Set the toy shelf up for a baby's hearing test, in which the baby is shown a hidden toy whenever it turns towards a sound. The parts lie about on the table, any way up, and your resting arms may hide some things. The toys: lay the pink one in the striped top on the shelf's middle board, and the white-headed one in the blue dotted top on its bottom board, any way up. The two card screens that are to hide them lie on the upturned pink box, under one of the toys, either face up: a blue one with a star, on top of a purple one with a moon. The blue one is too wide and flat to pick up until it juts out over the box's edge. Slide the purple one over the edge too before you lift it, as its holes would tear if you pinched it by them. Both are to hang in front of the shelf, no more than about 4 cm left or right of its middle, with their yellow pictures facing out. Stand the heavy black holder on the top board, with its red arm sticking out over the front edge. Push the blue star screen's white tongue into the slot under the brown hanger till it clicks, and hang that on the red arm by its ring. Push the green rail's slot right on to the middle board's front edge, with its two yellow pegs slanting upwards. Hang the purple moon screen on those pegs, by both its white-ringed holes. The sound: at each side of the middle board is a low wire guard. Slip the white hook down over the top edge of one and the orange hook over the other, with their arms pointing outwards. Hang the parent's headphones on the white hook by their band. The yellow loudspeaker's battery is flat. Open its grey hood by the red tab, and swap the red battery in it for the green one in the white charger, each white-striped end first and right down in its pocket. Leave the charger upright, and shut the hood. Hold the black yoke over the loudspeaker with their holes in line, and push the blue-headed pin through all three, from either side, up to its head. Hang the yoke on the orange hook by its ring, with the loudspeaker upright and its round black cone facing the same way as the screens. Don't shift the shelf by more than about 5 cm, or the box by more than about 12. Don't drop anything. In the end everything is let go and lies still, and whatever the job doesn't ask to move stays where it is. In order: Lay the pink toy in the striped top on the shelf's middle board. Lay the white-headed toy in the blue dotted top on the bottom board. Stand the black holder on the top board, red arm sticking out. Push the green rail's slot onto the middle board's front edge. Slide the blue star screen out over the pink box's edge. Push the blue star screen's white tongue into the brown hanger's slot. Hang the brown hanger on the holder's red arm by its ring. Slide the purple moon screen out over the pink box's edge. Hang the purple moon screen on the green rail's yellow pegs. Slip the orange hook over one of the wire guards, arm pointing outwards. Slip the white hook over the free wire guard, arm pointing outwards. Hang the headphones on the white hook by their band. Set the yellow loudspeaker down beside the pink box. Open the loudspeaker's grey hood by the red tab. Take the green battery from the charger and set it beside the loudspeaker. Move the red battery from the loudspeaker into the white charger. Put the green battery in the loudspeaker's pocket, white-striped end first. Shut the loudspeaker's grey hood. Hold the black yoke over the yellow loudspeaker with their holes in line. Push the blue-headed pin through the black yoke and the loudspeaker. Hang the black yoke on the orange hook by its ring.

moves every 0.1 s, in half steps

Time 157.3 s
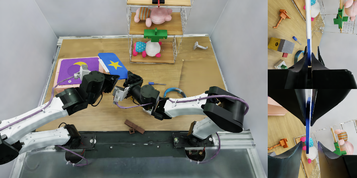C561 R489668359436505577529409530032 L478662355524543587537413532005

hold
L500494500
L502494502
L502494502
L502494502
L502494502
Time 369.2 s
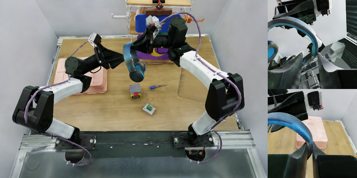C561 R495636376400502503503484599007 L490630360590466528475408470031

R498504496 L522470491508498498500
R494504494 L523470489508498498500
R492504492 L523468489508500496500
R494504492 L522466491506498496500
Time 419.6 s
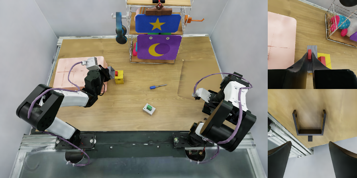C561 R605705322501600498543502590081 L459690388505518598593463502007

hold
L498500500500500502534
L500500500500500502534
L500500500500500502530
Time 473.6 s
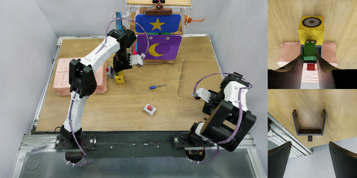C561 R605705322501600498543501590081 L477695386504600508500508400025

hold
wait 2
L498498496
L500500494
L500500492
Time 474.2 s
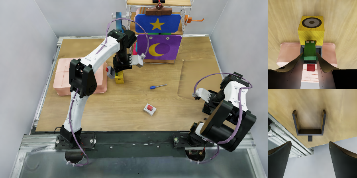C561 R605705322501600498543501590081 L477695386504600508500508400025

L500500490
L500498490
L500498490
L500498490
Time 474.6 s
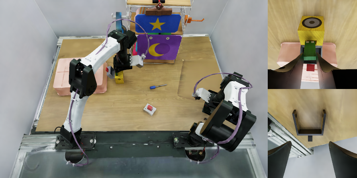C561 R605705322501600498543501590081 L477695386503600509500509400026

L500498490
L500502490
L500504490
L500508492
L500512492
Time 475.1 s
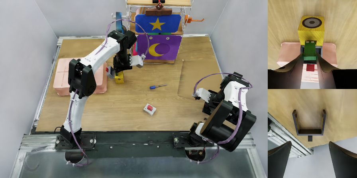C561 R605705322501600498543501590081 L477695386503599510500510400026

L500512492
L500510492
L500510492494500500490
L500510492494500500490
L500510492494500500490
L500510492494500500490
L500510492494500500490
L500510492494500500490
L500510492494500500490
L500510492
L500510492
L500510492
L502510492
L502506492
L502502494
L502498494
L502496496
L504496492
L506496490
L507496486
L509496484
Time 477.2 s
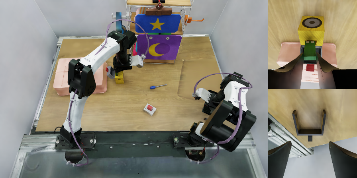C561 R605705322501600498543501590081 L477696386504599509501509400026

L509496484
L506492492
L502482500
L500478504508502500490
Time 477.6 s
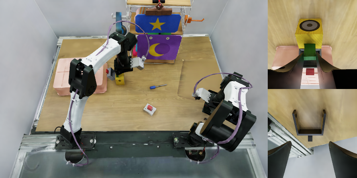C561 R605705322501600498543501590081 L478698383505600505501505400026

L500480506508502500490
L500484508508502500490
L502482510510502500490
L502486510510502500490
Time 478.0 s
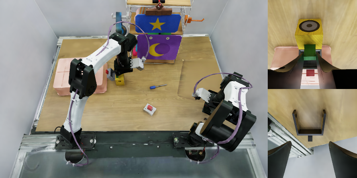C561 R605705322501600498543501590081 L477699382504600503501503400026

L500484510510500500490
L499480512510500500490
L501476516512500499490
L501476516512500499490
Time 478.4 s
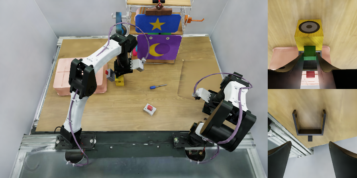C561 R605705322501600498543501590081 L477700382503600502500502400026

L501476516512500499490
L501474516512500499490
L501476516512500499490
L501476516512500499490
L501476516512500499490
L501476514510500498490
L503478512510500496490
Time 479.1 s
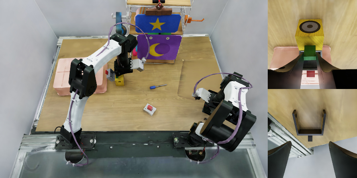C561 R605705322501600498543501590081 L477699382503600504500504400026

L503480512508500496490
L504484510506500496490
L502492508
L502500504
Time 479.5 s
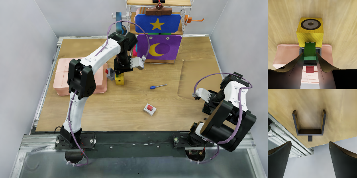C561 R605705322501600498543501590081 L477697383504600507500507400026

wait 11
L498506500498500498490
L496510502496500496490
L498512502496500494490
L498516498494502492490
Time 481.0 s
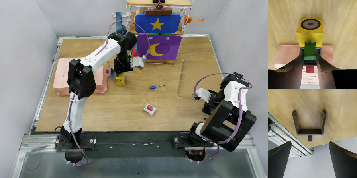C561 R605705322501600498543501590081 L478697384505600508500508400026

L496520498492502492490
L494526496490502492490
L492530492488502491490
L490534492488502493490
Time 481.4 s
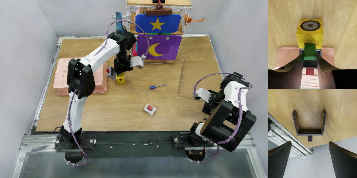C561 R605705322501600498543501590081 L478698385509599508501508400026

L490532490490502494490
L490530490490502496490
L489530489490502496490
L489520487492502496490
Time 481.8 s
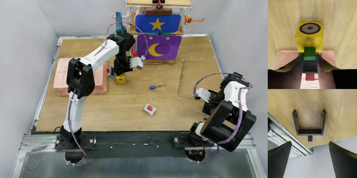C561 R605705322501600498543501590081 L478701385511599506500506400026

L489518487492500498490
L489512487492500498490
L491506488492500498490
L491506486492500498490
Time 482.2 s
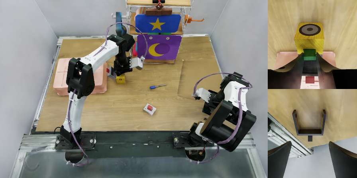C561 R605705322501600498543501590081 L478702386512599505500505400026

L489506485494500500490
L489506485494500500490
L491506488494500502490
L493506488494500502490
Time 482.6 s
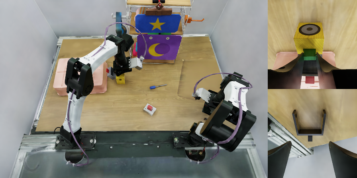C561 R605705322501600498543501590081 L478702385513599505500505400026

L494506490494500502490
L494506490494500502490
L494506490
L496506492
L496506494
L496506494
L496506494
L498504494
L496504494
L498504494
L498504494
L498504494
L498504494
L498504494
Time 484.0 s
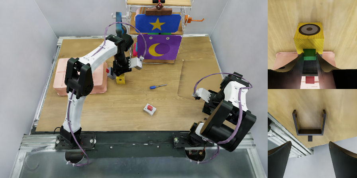C561 R605705322501600498543501590081 L478702385514599504500504400026

L498504496
L498504496
hold
L504504506
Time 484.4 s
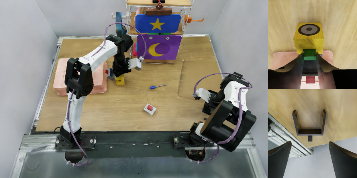C561 R605705322501600498543501590081 L477702384513599502500502400026

L504504506
L504502506
L504502506504500500514
L504502506504500500514
L504502506502500500513
L506498510
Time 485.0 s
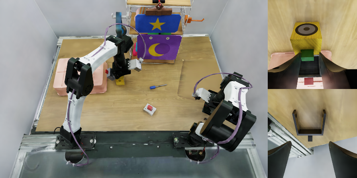C561 R605705322501600498543501590081 L476703382512599500500500400039

L505494512
L505492512506500498500
L507490512506500498500
L505490512506500498500
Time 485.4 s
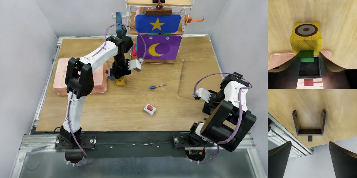C561 R605705322501600498543501590081 L476704382511599500500500400039

L505490512506500498500
L506492510
L504496506
L502498504
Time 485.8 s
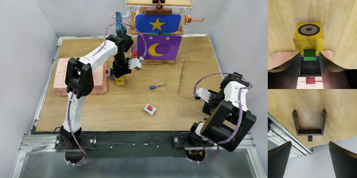C561 R605705322501600498543501590081 L477703384512599502500502400039

hold
hold
hold
hold
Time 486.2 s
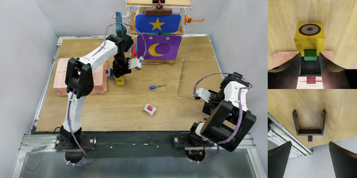C561 R605705322501600498543501590081 L477703384512599502500502400039

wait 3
L504494498
L508488498
L508478498498502500500
L504472496
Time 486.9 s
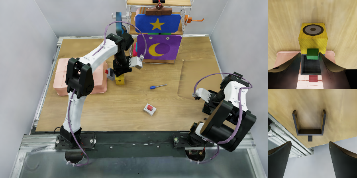C561 R605705322501600498543501590081 L478701386513599505501504400039

L503456486
L503440482496502502500
L495434472498494496500
L486438461498484492500
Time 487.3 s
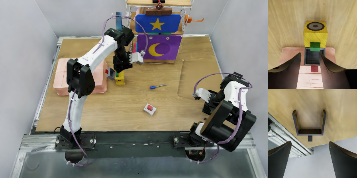C561 R605705322501600498543501590081 L479694386515599507502507400039

L475454447499472484500
L471450443503464474500
L477450447510460464500
L484450465516454457500
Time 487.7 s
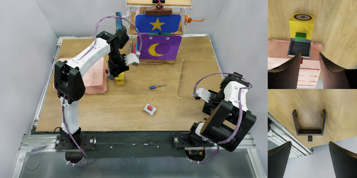C561 R605705322501600498543501590081 L474689377519598509517506402039

L487462477516452455500
L491470482516452455500
L493476486516454455488
L495476486516454455488
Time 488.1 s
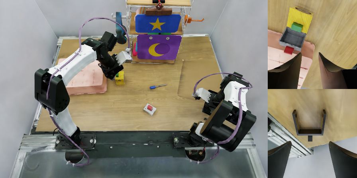C561 R605705322501600498543501590081 L470686372531593521540507409032

L494472490518454455491
L494472492518454455500
L494474496518454455500
L492476498518454455500
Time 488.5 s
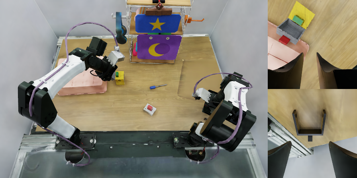C561 R605705322501600498543501590081 L467685369539586533558505419027

L492478502518454455500
L492478504520454455500
L492478506520454455500
L492480508520454455500
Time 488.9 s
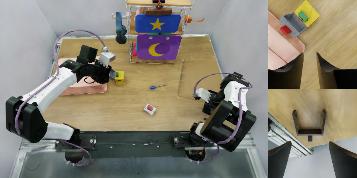C561 R605705322501600498543501590081 L463684366543577548575499434027

L491480512520454457500
L489482515520454457500
L487482519522452459500
L485482521522450459500
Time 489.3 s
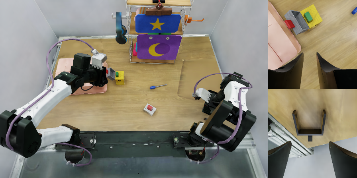C561 R605705322501600498543501590081 L461684365543565563588487454027

L485482523522450459500
L487480525524450459500
L487482527524450459500
L485482529524450459500
